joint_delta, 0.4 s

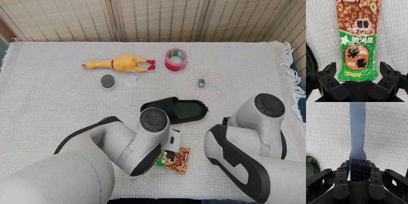R joints 24 -1 -28 -148 0 147 31, 439 -284 115, -1 1 -100, -98 -18 0, 32. L joints -32 12 -1 -140 1 152 22, 405 -20 70, 0 0 -100, -98 19 0, 85. Camera 224 -29 893, 42 2 -91, 6 -100 0

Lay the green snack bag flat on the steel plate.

R500504500506501495499468 L493531499506503525484501
